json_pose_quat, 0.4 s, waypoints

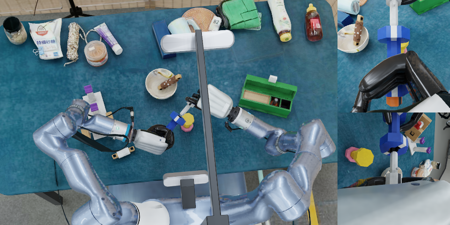R 378 -49 178, 26 68 -68, 23 65 73, 26, tips -6 96 116, -22 115 143, -25 79 89, -39 79 74, -58 82 68. L 305 36 128, 56 -51 -65, -73 -67 -10, 24, tips 3 97 119, 24 117 143, 24 77 86, 39 75 74, 56 75 66. Camera -133 70 1474, 35 -3 -94, -8 -100 0
{"right": {"position": [0.378, -0.049, 0.178], "rotation": [0.074, 0.157, 0.904, 0.390], "gripper": 0.026, "thumb": [-0.006, 0.096, 0.116], "index": [-0.022, 0.115, 0.143], "middle": [-0.025, 0.079, 0.089], "ring": [-0.039, 0.079, 0.074], "little": [-0.058, 0.082, 0.068]}, "left": {"position": [0.305, 0.036, 0.128], "rotation": [0.125, 0.822, -0.385, 0.400], "gripper": 0.024, "thumb": [0.003, 0.097, 0.119], "index": [0.024, 0.117, 0.143], "middle": [0.024, 0.077, 0.086], "ring": [0.039, 0.075, 0.074], "little": [0.056, 0.075, 0.066]}}

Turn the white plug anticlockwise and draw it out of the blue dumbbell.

{"right": {"position": [0.344, -0.076, 0.166], "rotation": [-0.053, 0.063, 0.956, 0.283], "gripper": 0.000}, "left": {"position": [0.305, 0.036, 0.126], "rotation": [0.126, 0.824, -0.383, 0.398], "gripper": 0.000, "index": [0.024, 0.116, 0.143]}}
